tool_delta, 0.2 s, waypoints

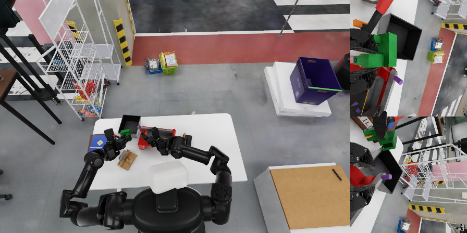R -214 1196 651, -57 43 70, 79 5 61, 31. L -338 1212 625, 21 60 77, 95 -31 -2, 26. Camera 1424, 0 84 55, 100 0 0

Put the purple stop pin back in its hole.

R509501551498500497499 L496479508507521535490
